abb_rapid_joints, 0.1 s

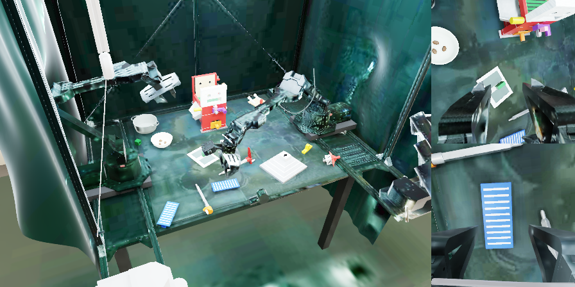R joints 21 47 -42 -6 71 33, -196 102 83, 2 23 -97, 98 -17 -2, 55. L joints -6 -42 34 28 72 -97, 64 235 297, 39 -47 -79, -15 -88 45, 35. Camera -1021 484 936, 73 -30 -62, -38 -93 0
T_ROB_R: MoveAbsJ [20.7,47.4,-41.9,-6.5,71.1,32.8], vmax, fine, tool0;
T_ROB_R: g_MoveTo 54.6;
T_ROB_L: MoveAbsJ [-6.2,-42.1,33.6,28.1,72.4,-96.5], vmax, fine, tool0;
T_ROB_L: g_MoveTo 35.0;

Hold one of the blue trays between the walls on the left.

T_ROB_R: MoveAbsJ [21.8,49.1,-44.0,-7.7,70.7,32.0], vmax, fine, tool0;
T_ROB_R: g_MoveTo 55.2;
T_ROB_L: g_MoveTo 36.4;
